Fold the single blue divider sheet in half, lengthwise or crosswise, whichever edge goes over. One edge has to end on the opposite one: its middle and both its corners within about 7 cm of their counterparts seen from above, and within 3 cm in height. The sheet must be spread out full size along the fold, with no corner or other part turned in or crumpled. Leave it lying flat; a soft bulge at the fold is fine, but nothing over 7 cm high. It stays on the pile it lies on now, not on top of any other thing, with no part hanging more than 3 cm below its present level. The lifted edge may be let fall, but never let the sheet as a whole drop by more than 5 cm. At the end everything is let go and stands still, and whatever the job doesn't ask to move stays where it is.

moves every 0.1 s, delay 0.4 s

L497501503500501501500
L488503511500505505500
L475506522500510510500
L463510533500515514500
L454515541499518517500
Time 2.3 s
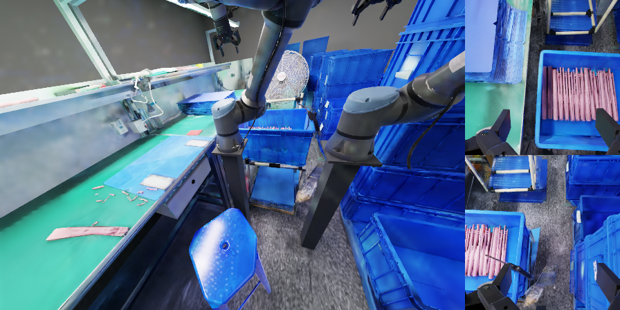C535 R649489450513587547596501471088 L499493499516589543595497469088

L447519547498521520500
L443523549496523521500
L442526549495524521500
L444528546495524520500
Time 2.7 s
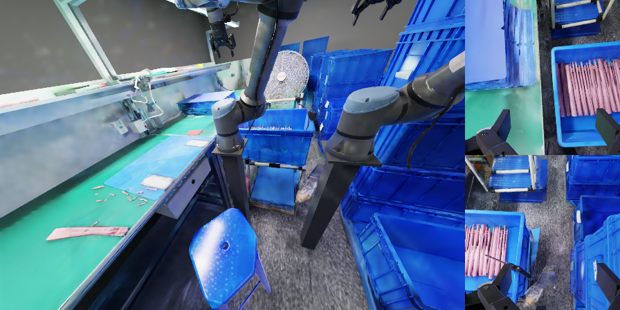C535 R649489450513587547596501471088 L487497509509591541588512454088

L448528542495522518500
L456526535495519515500
L466521527495514512500
L479513516497509507500
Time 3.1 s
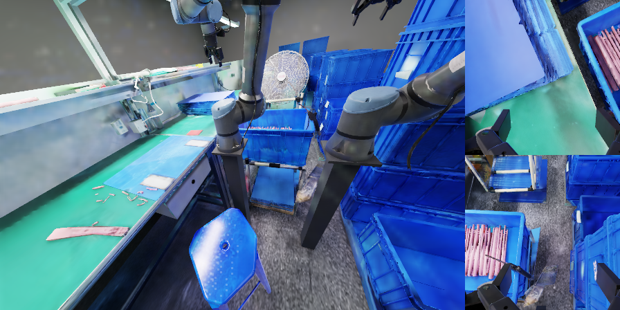C535 R649489450513587547596501471088 L469505525498593535568527432088

L490505508499504503500
L497501502
hold
hold
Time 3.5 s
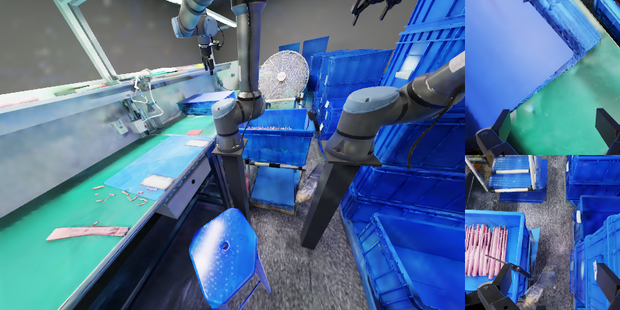C535 R649489450513587547596501471088 L454514536488594531545533417088

hold
hold
L497502503499501501500
L489509509498505504500
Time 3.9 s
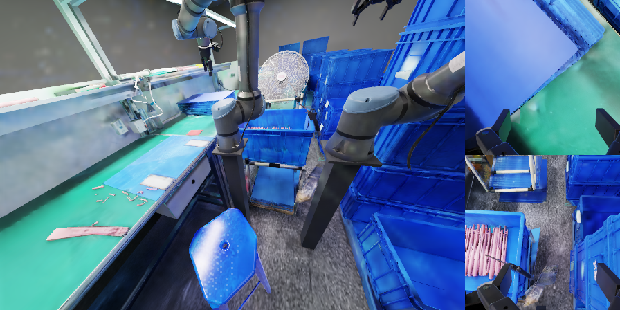C535 R649489450513587547596501471088 L452514537487594531543533416088

L476517518496510508500
L464527526494516512500
L455535532491519514500
L450543534489522516500
L447548535488524516500
L448552532487524516500
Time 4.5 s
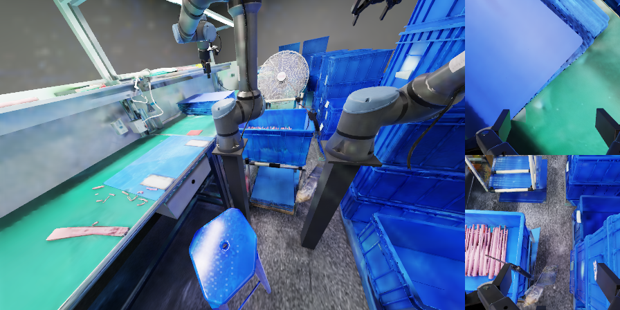C535 R649489450513587547596501471088 L447519541484594529534533412088

L450553529486523515500
L456551524486521514500
L463545519487519511500
L472535514490514508500
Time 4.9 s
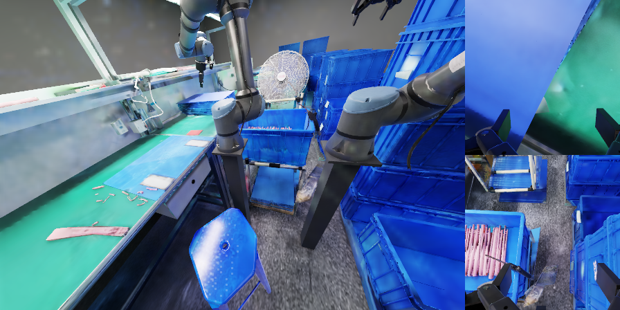C535 R649489450513587547596501471088 L428534553473594522501523403088

L482522508494509505500
L492510504498504503500
L498502501
hold
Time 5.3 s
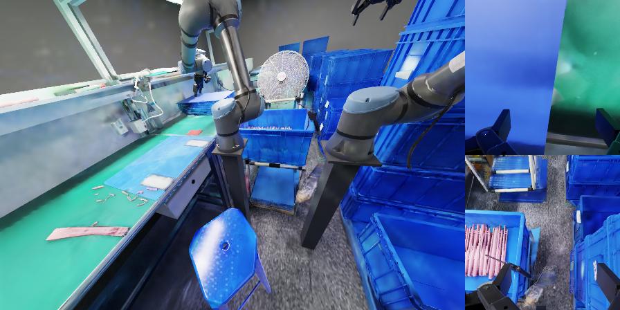C535 R649489450513587547596501471088 L412554562462591514471503404088

hold
hold
L500503500
L499505500
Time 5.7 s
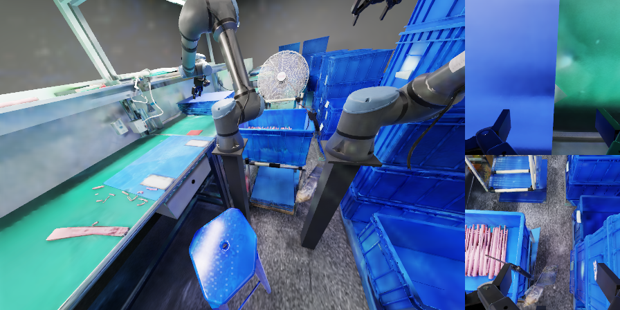C535 R649489450513587547596501471088 L410556563460590514468500405088

L498506501499499500500
L498505501
L498504501
L499503501
L498504501
L498504501
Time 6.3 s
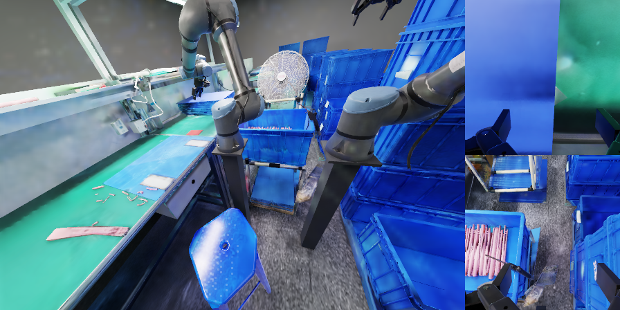C535 R649489450513587547596501471088 L409558563460591513469499405088

L498504500
L499503500
L499503500
L499503501
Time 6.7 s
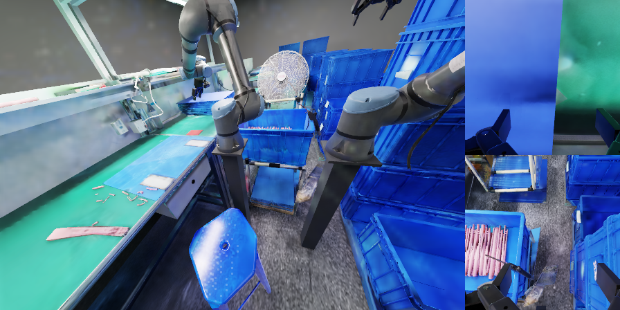C535 R649489450513587547596501471088 L409559563460591513469499405088

L499502501
L499502500500500499460
L499502500500500499460
L499502500500500500460
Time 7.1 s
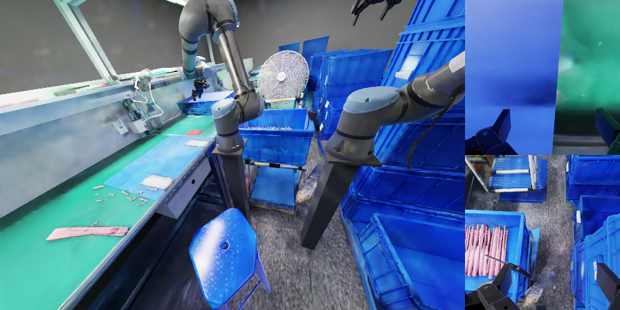C535 R649489450513587547596501471088 L409560563460591513469499405088

L500502501500500500460
L499502501500500500460
L500503500500500500460
L499502500500500500468
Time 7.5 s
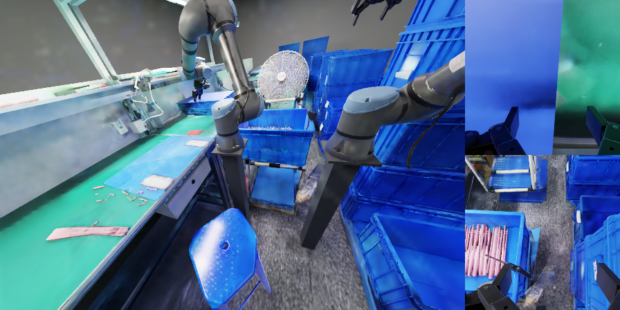C535 R649489450513587547596501471088 L409561563460591513469499405065

L500502500500500500481
L500502500500500500492
L500501500500500500492
L500501500500500500492
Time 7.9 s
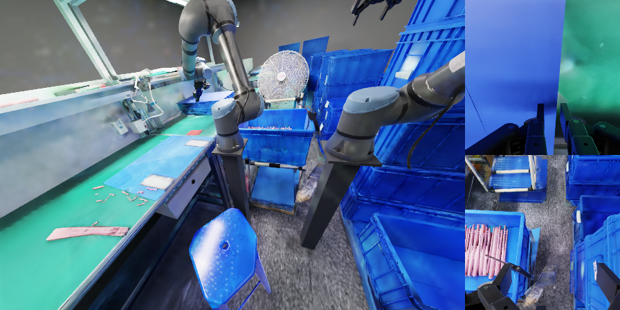C535 R649489450513587547596501471088 L408562564460591513468500405014

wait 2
L501490504
L504462516502500499492
L509426528505500499492
L514400532508500498492
L517401525507500498492
L514427515505500499492
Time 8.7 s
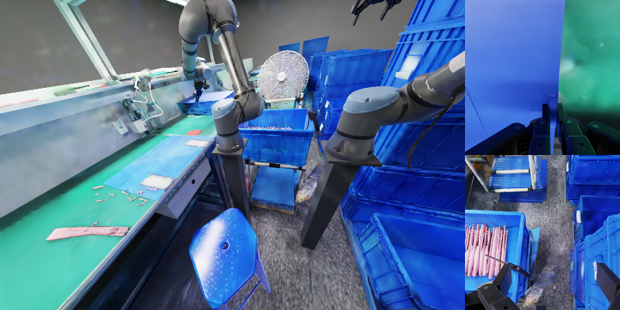C535 R649489450513587547596501471088 L409560564460591513468499405009

L508463506
L503489501
L500496500
L500496500
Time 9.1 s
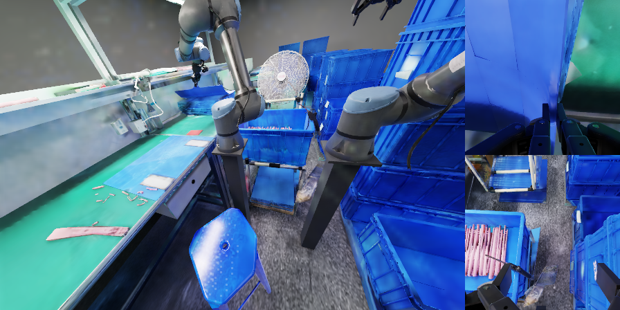C535 R649489450513587547596501471088 L413529574463591519469507405009

L500496500
L500497500
hold
hold
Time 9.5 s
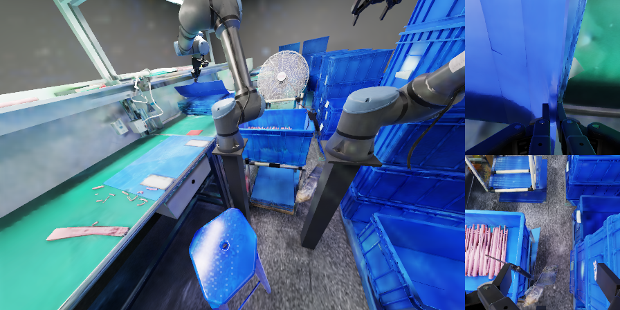C535 R649489450513587547596501471088 L415524575462590520469508405009

L500501510501500500492
L502507536504500499492
L507518572509500498492
L515532602512500497492
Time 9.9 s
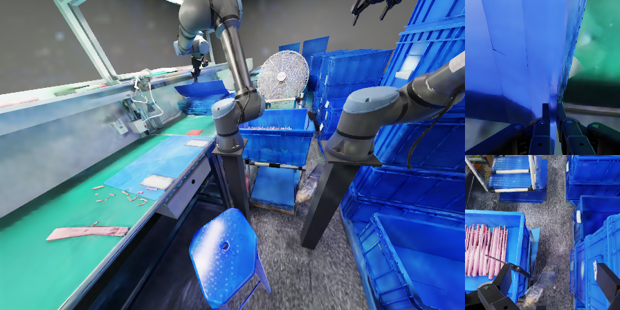C535 R649489450513587547596501471088 L415523575462590521469508405009

L525545618514500496492
L535556621515500495492
L543562612515501494492
L546562594513501493492
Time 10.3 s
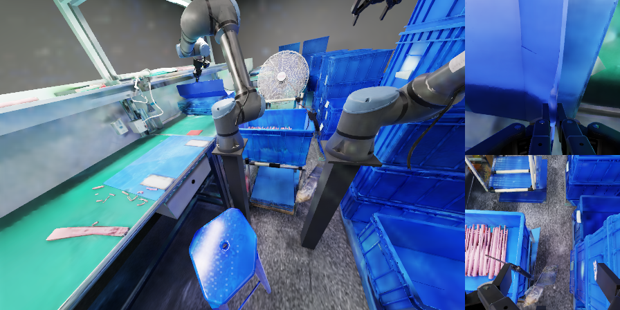C535 R649489450513587547596501471088 L416526592463589527469516406009

L542557570510501494492
L530541543506500496492
L514521518503500498492
L503508505
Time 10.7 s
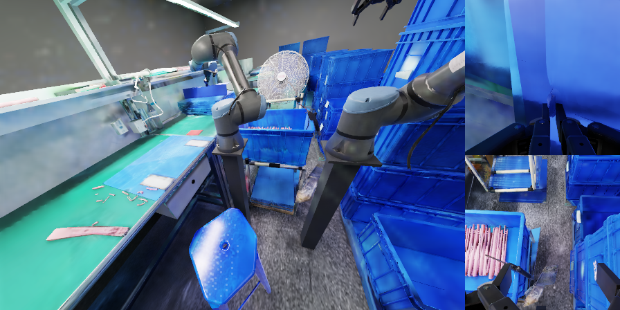C535 R649489450513587547596501471088 L430546639469583547470538413009

L500504500
L499502500
L500504499
L500504499
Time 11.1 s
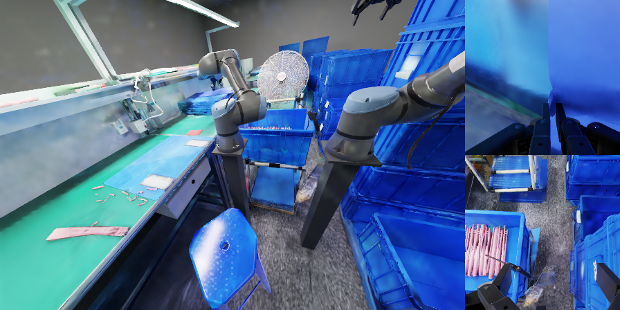C535 R649489450513587547596501471088 L438556650473581551471544415009

L500503500
hold
L500499500500500500540
L500498500499500500540
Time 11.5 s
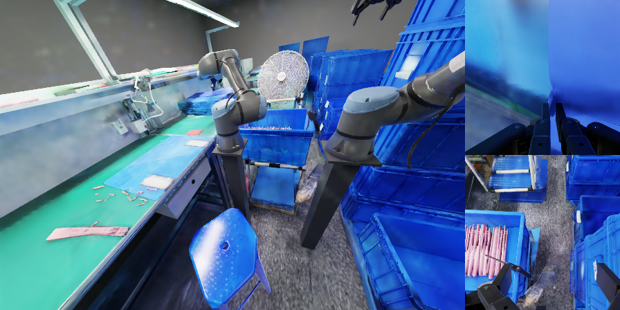C535 R649489450513587547596501471088 L438556650473581551472544415009

L500498500499500500540
L500498500500500500540
L500501499500500500540
L500501500500500500540
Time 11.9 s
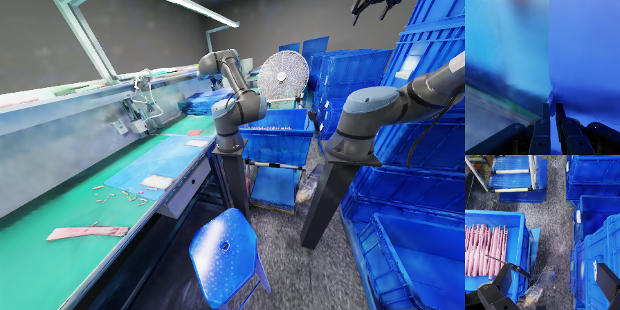C535 R649489450513587547596501471088 L438556650473581551472544415014

L500496500500500501533
L500497500501500501522
L500500500500500500510
hold
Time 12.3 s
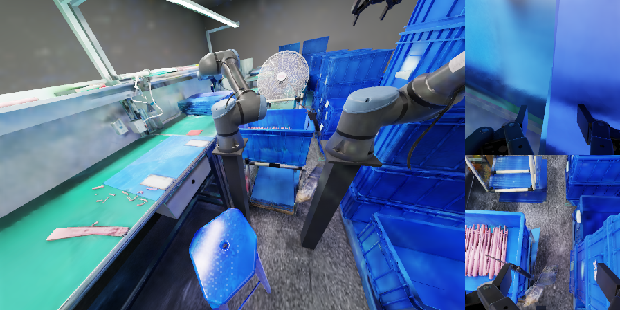C535 R649489450513587547596501471088 L438556649473582551472543414061

hold
L500504499
L500503500
L500502500
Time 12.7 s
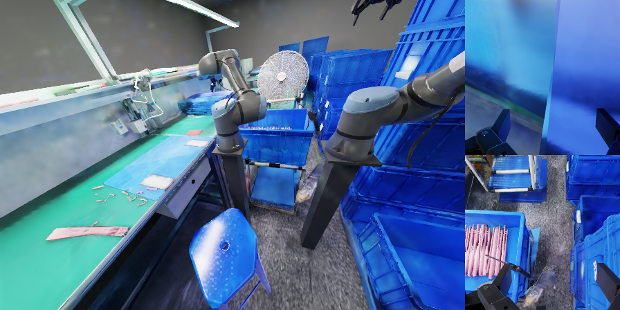C535 R649489450513587547596501471088 L438555650473581551471544415088

hold
hold
L504494495499500500500
L516476481496501500500
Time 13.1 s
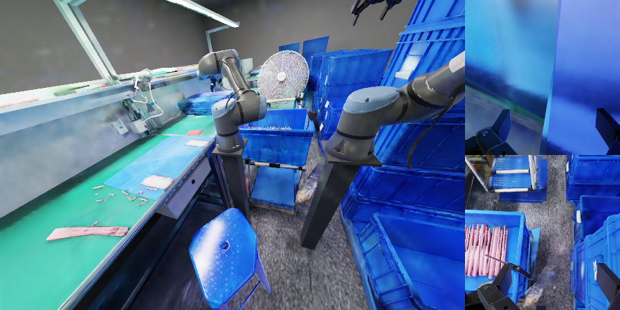C535 R649489450513587547596501471088 L438556649473582551472544415088

L533451459492501500500
L547429437489501500500
L554422418487501500500
L554424406486502501500
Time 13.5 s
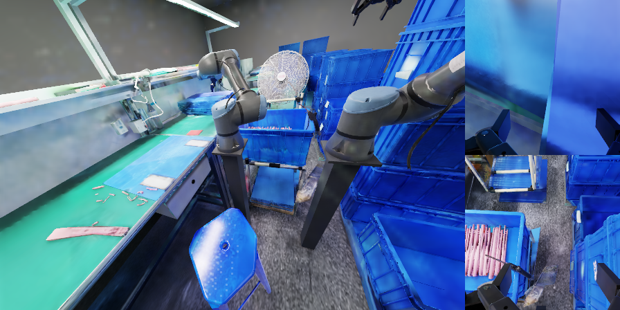C535 R649489450513587547596501471088 L439555648473582550472543414088

L549434404487502501500
L539448416489501501500
L525467443493501501500
L511484474497501501500
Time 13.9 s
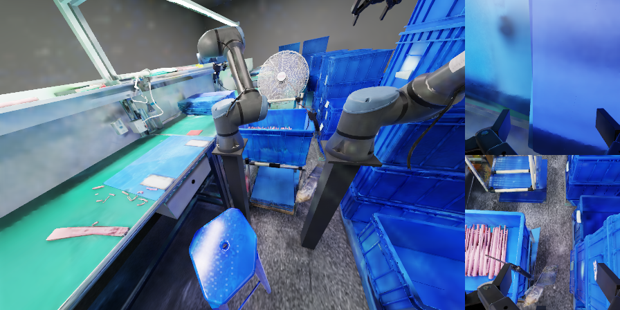C535 R649489450513587547596501471088 L455532625473589537470529409088

L503495493
L500498499
L500498499
L500497500
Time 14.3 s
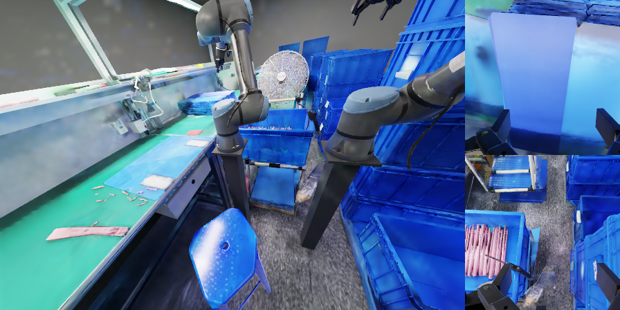C535 R649489450513587547596501471088 L468515598473593526469517407088

L500497500
L500498500
L500498500
hold
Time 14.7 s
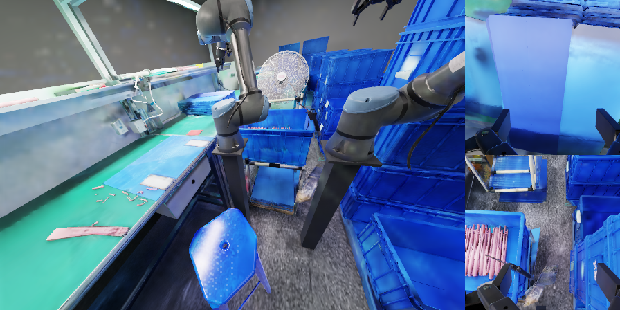C535 R649489450513587547596501471088 L469515597473593526468517407088

hold
hold
hold
hold
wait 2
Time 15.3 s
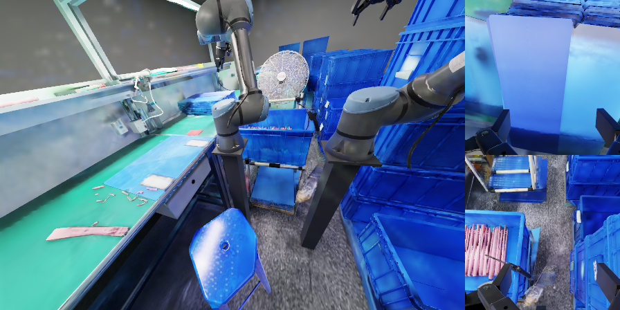C535 R649489450513587547596501471088 L469515597473593526468517407088

hold
hold
hold
hold
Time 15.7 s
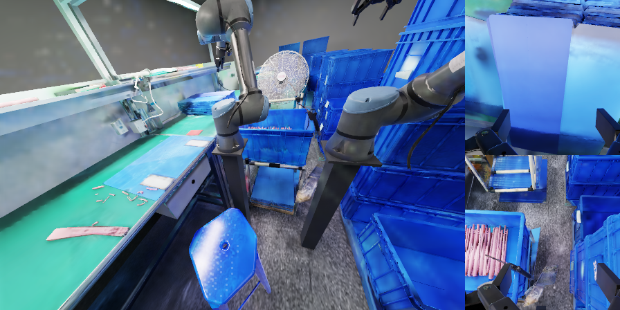C535 R649489450513587547596501471088 L469515597473593526468517407088

hold
hold
hold
hold
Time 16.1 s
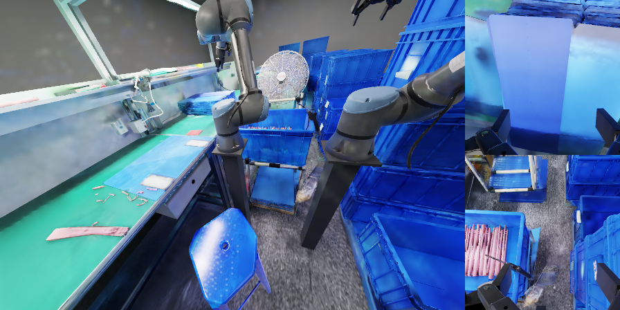C535 R649489450513587547596501471088 L469515597473593526468517407088

done
